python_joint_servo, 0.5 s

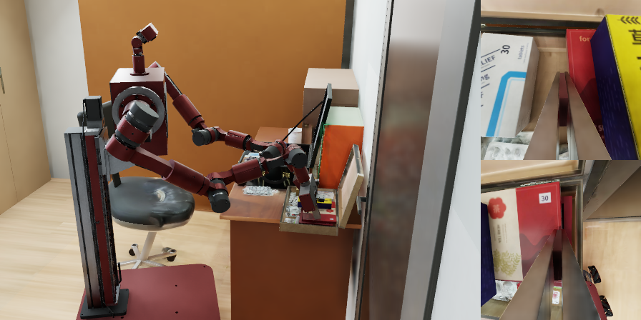R joints 144 -106 -78 -55 -20 85 20, 653 -195 62, 36 0 -93, -33 -93 -13, 0. L joints -129 -123 117 -38 20 51 -29, 713 -13 42, 56 -23 -79, -32 -94 5, 0. Camera 129 -1766 887, 13 93 -34, 99 -14 0
right.servo_j([2.506, -1.851, -1.354, -0.952, -0.354, 1.484, 0.355])
right.gripper.move(0.000)
left.servo_j([-2.244, -2.141, 2.042, -0.655, 0.345, 0.893, -0.503])
left.gripper.move(0.000)

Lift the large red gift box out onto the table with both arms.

right.servo_j([2.482, -1.841, -1.348, -0.996, -0.334, 1.494, 0.333])
left.servo_j([-2.231, -2.137, 2.039, -0.678, 0.332, 0.893, -0.494])
